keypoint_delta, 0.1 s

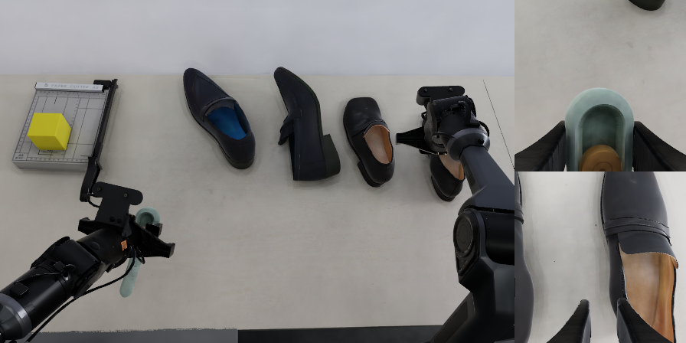R 402 731 457, 26 91 32, 97 -23 -13, 19. L -179 714 262, 19 81 56, 96 -3 -29, 42. Camera 859, 3 88 47, 100 -4 0

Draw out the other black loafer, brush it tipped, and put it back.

R466491502485500506495500511 L500500500460501512541499487
